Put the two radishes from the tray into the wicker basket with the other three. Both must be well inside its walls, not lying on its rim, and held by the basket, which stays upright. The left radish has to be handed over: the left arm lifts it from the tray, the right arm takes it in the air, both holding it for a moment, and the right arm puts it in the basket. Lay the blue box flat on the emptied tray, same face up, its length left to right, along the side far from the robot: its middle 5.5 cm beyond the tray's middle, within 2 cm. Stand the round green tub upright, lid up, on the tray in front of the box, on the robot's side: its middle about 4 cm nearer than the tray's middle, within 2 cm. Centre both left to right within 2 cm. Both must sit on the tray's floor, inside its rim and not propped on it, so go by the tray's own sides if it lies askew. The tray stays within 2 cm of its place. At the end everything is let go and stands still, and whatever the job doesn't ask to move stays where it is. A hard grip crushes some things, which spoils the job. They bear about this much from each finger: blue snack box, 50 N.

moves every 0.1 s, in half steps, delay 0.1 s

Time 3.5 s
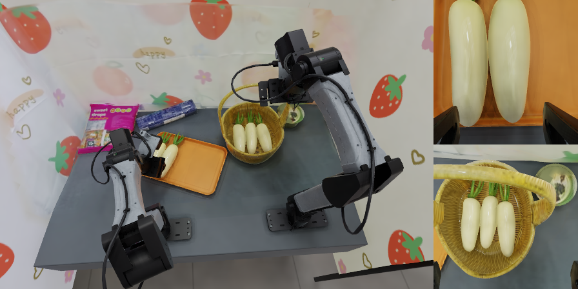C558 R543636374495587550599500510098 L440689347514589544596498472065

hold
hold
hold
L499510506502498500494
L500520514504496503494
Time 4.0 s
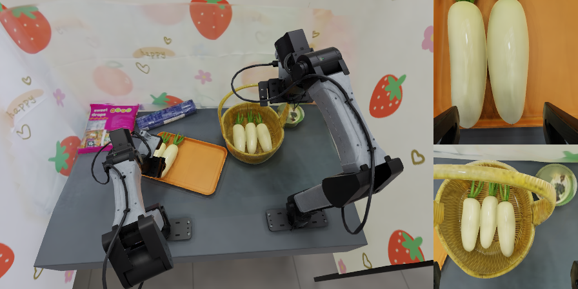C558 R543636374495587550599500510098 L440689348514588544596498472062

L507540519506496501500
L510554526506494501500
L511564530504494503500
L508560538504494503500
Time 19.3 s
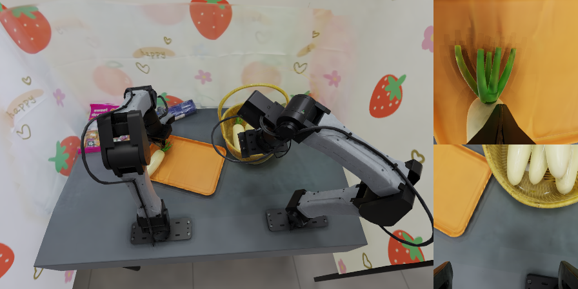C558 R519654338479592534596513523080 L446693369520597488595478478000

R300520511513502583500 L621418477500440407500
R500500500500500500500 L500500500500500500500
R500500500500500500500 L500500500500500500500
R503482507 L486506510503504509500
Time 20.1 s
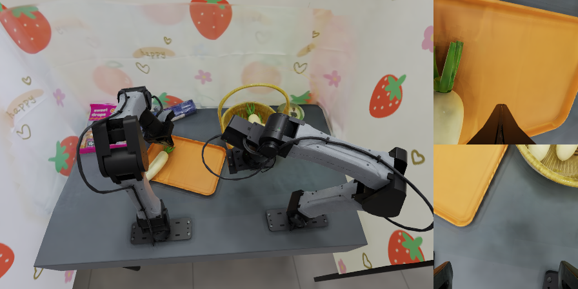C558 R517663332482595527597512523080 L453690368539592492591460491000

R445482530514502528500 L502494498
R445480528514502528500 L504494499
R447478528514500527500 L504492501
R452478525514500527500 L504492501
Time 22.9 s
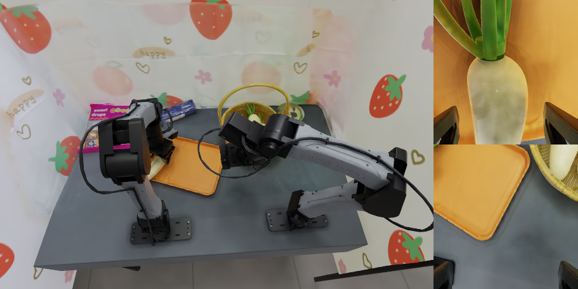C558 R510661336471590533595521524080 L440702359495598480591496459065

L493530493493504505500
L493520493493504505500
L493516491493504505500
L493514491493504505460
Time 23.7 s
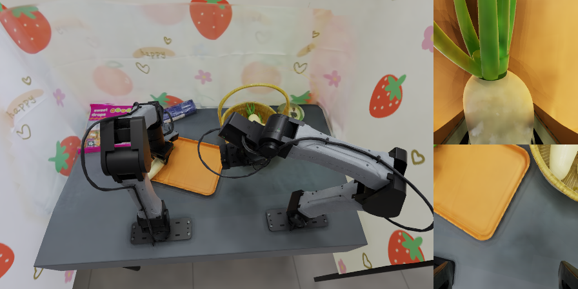C558 R510661336471590533595521524080 L440705359495598481591496458042

L494512489493504505460
L494512489493504503490
L494512489493504503490
L494502485489502502490
L495490479488502502490
L500466476488502502490
L502442472486502502490
L507420481489500502490
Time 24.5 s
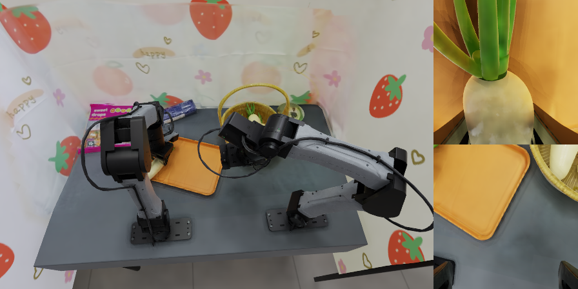C558 R510661336471590533595522524080 L440704357494597476591495458042

L513406496
L512420504504500501490
L509436506506498501490
L504458499
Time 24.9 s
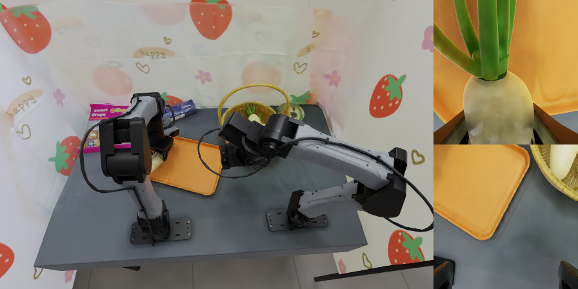C558 R510661336471590533595522524080 L441694358493597476590496456042

L502470500
L502474500
L502474502506496501490
L501476504506496501490
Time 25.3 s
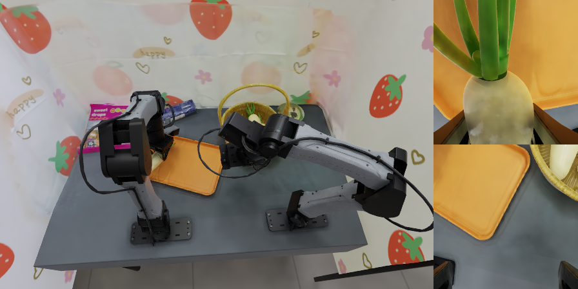C558 R510661336471590533595522524080 L441694358493597475590495456042

L501476504506498501490
L501478504506498501490
L502484502
L500492500
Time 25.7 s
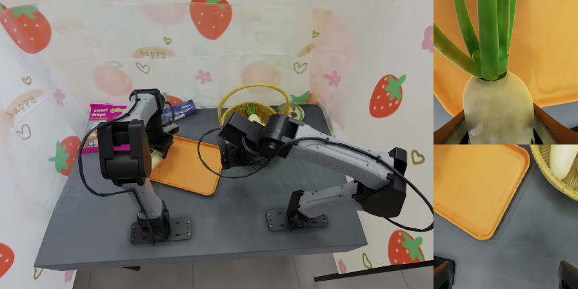C558 R510661336471590533595522524080 L442691358493597478590497457042

hold
hold
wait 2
L518498499500490486490
L539492496498480471490
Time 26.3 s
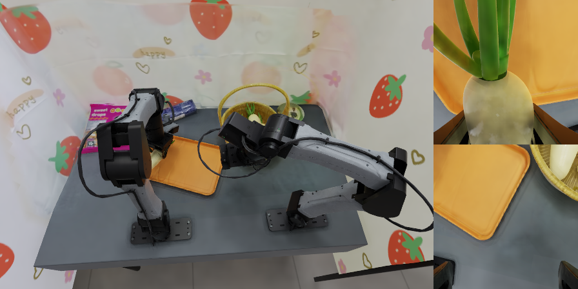C558 R510661336471590533595522524080 L442690358493597477590496457042

R483500503503500509500 L565480498500464451490
R467498505503502517500 L587470500500452433490
R441500505506502527500 L596462505504442422490
R425508502505500535500 L604454510505438416490
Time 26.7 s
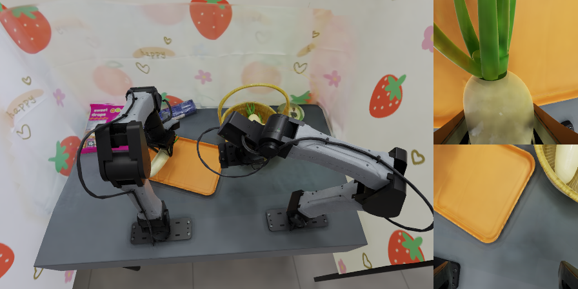C558 R506660337466588534593527524080 L451688358521596480593475475042

R415514501504500537500 L607452513506436412490
R411514502506500541500 L605454513504438410490
R413510500504500539500 L599456514504440412490
R421514498505500535500 L592454519507442414490
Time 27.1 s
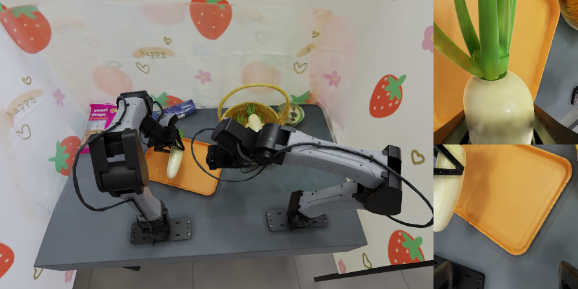C558 R495663336452580536588541525080 L464682357559581494581441502042

R446516498503500523500 L578460516508450426490
R468518495502498512500 L565466514506458438490
R484512499501500506500 L542478515505474456490
R490512498 L527490508502486472490
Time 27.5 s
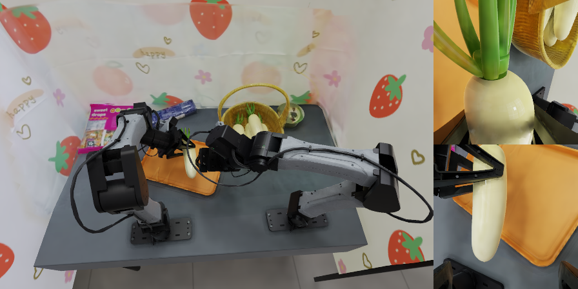C558 R489665336446576536584548526080 L473679356578562510560422518042

R494512497 L515496508503494482490
R496514497 L511498506504496486490
R498514498 L509496506504498488490
R500514498 L509496506506500489490
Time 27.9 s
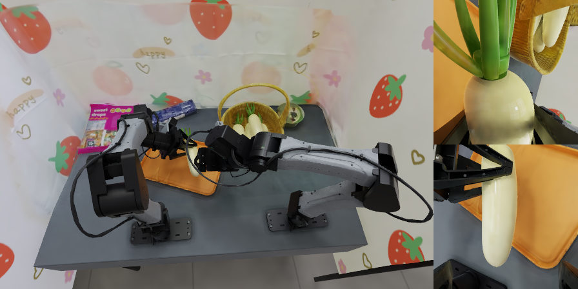C558 R489665336445575536583549526080 L474679357579560512557420521042

R500512498 L507496505506500489490
R500506498 L508496503506500491490
L506498503503500492490
L506498503503500494490
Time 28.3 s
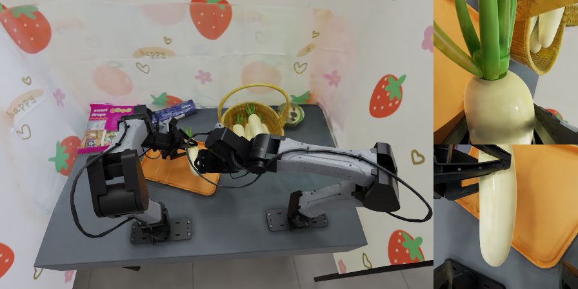C558 R489666335445576536584548526080 L474679357581557513554418520042

hold
hold
hold
hold
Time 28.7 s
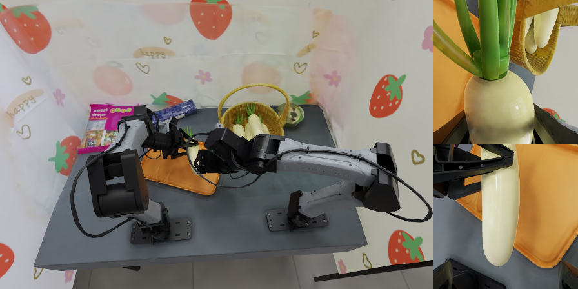C558 R489666335445575536584549526080 L475678358582555514553417518042

hold
R489504506502502502486
R476510512501502504486
R456528519501504504492
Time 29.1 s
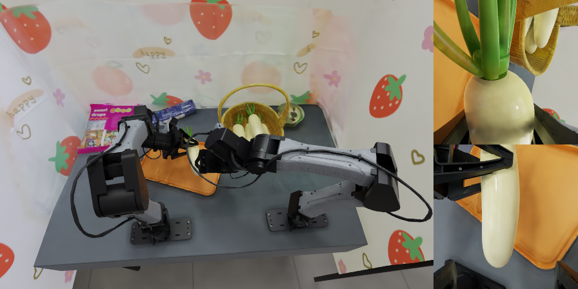C558 R488667336445575537583549526067 L475678357582555514553417519042

R443540525501504504500
R441548527501506504500
R441544529501506504500
R452532525501504506500
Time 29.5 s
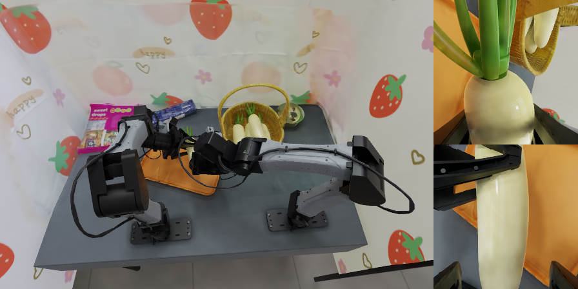C558 R480676339447576537585547524067 L475678357582555514553417519042

R462524522501502506500
R477510517
R488506510500500502500
R495504507
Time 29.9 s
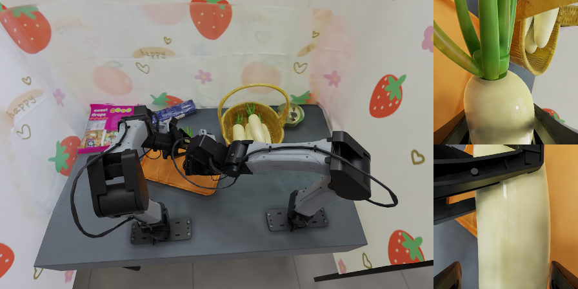C558 R476680340446575538584548524067 L475678357582555514553417519042

R499502506
R499500506500500500460
R499500506500500500460
R497498506500500500460
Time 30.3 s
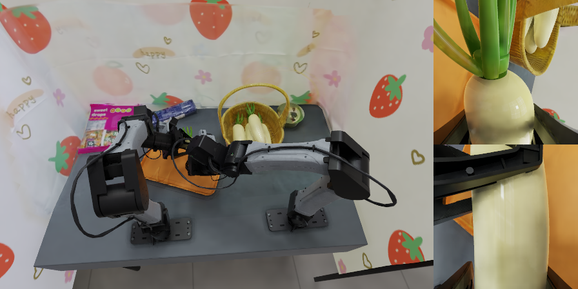C558 R477681341448577538586546523039 L475678357582555514553417519042

R491492505499500504461
R491492505499500504461
R491492503499500504461
R491492503
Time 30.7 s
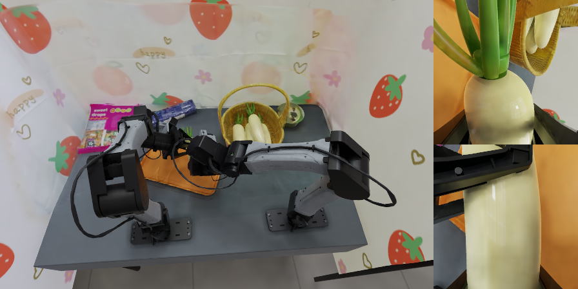C558 R477681341448577538585547523039 L475678358582556514553417519042

R491492503
R491492503
R491492503
R494492501
R494492501
R494492501
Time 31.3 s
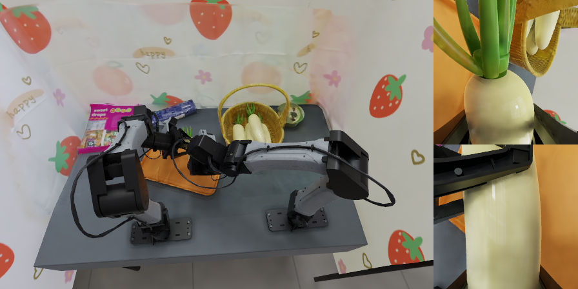C558 R476681341448577538585547523039 L474678358582556515553417519042

R494492501
R494492501 L501500496498502500527
R494492501 L501500496498502500527
R496492501 L501500496500502500525
R508506499
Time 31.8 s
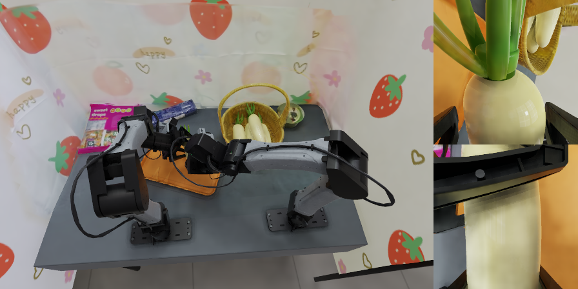C558 R474679342445574538583550523039 L475678357582556513553418519067

R517518495499500492490 L499498504
R519518495499500492490 L499498504
R519518495499500492490 L499498504
R517518495499500492490 L487492492500504500500
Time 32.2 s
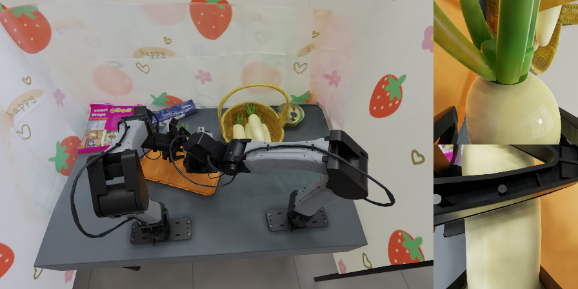C558 R474678342444574538583551524039 L475678357582556513553418519067

R515514496499500494490 L475484480496508501500
R544508493503500482490 L447478488498518512500
R571502487504500472490 L423478498501526522500
R619490476511500457490 L412504531507546546521
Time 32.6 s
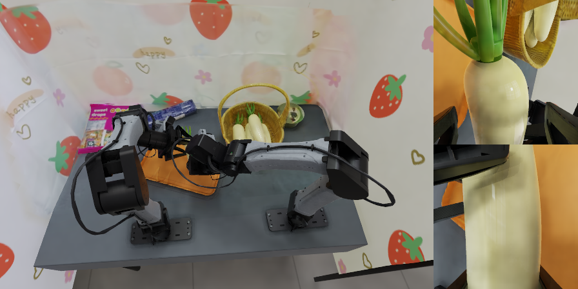C558 R479680341450578537587545523039 L469674358581558510557419514067

R657480468515500446490 L409528552512564567521
R679476459518498438490 L413546577517578584511
R689476457519498432490 L417554592522586593500
R672478472518496436490 L418554596524586595500
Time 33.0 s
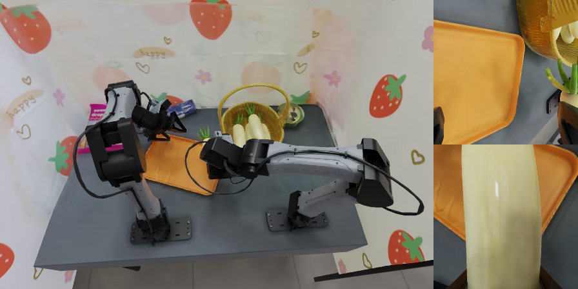C558 R500675334467584543593523527039 L457677374558582497580443482088

R654474488517496442490 L413550600524584595500
R608476537514500462490 L408548607523582599500
R571482576512504478490 L407542617527584601500
R548494633510514489490 L410536621527582599500
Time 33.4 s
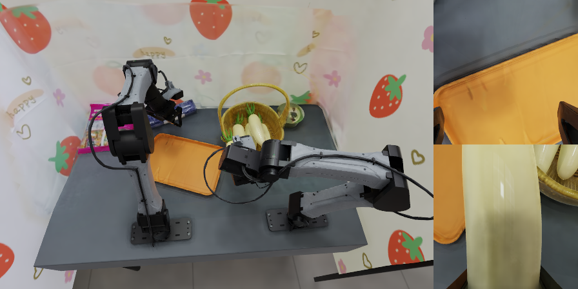C558 R519672337485587547596502527039 L450682393515599496578486440088

R531506665509518497490 L413530626529578598500
R509524663506518501490 L426524608526562581500
R489536650504512503490 L439518590520548564500
R466544626505506507490 L457512556514526543500
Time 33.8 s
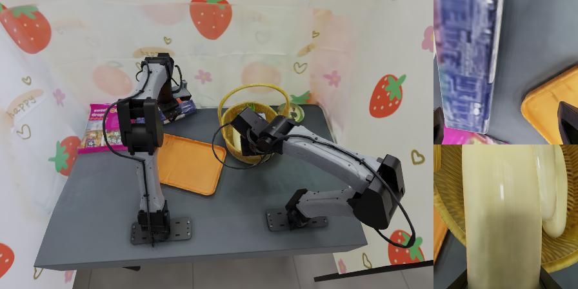C558 R527677361499587549600496508039 L443686407480598510550519416088

R454544612509504509490 L469512530506512525500
R457542590510502512490 L479510515504502515500
R464544573510500512490 L485512508500500510500
R476540549509500509490 L485514504498498510500
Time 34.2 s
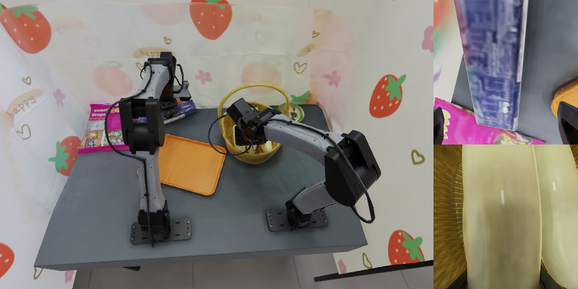C558 R523687374500587550600497505039 L441686410474596515543525413088

R487544528503500505490 L485514504498498510500
R494536511 L485514504498496510500
R497524506498500502490 L487514504499496508500
R497514504 L489514502499496508500
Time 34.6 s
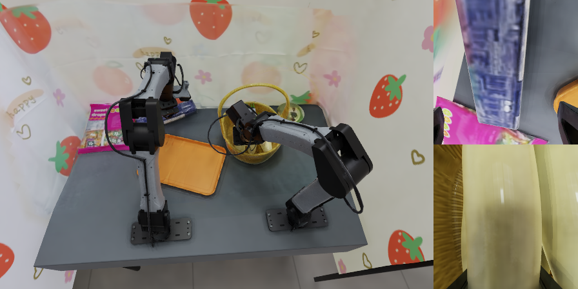C558 R523693376499586550600498505039 L440686410472595514543526413088

R497508506 L493512503
R497508504498500502515 L496506501
R497508504498500502515
R497508504498500500514
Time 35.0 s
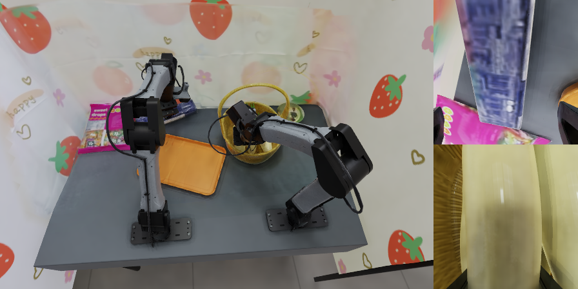C558 R523692377499586551600498504052 L440688411470594514542526413088

R498508502
R498508502
R498504502
R509480483496502497500
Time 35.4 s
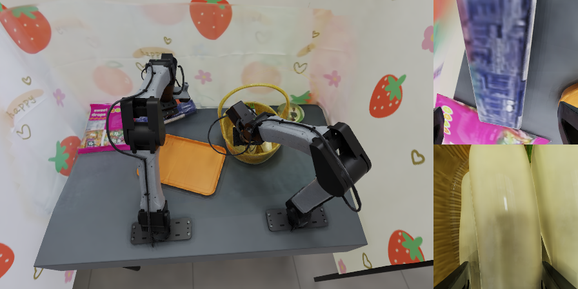C558 R523694377499587550600498505052 L439688411470594514543527414088

R518456464493502495500
R524410439497500495500
R522366423502496498500
R535360416513480506500
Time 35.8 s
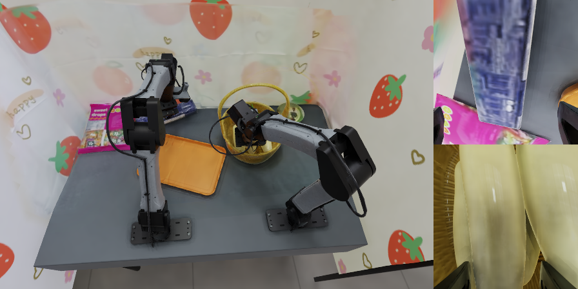C558 R525685371499588548600497506052 L439688411470594514543527414088

R555376418521466509500
R602430441534444505500
R629474468542426503500
R659510507549428496500
